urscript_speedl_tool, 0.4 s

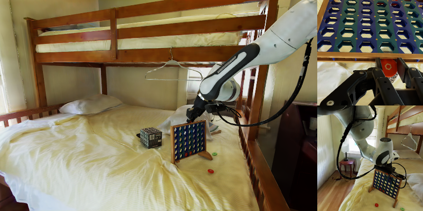R 189 265 854, -31 88 37, -81 -3 -59, 31. Camera 522, 0 21 98, 100 -2 0

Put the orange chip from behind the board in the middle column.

speedl(in_tool([0.000, 0.002, -0.003, -0.01, 0.00, -0.02]), a=5)
rq_move(91)
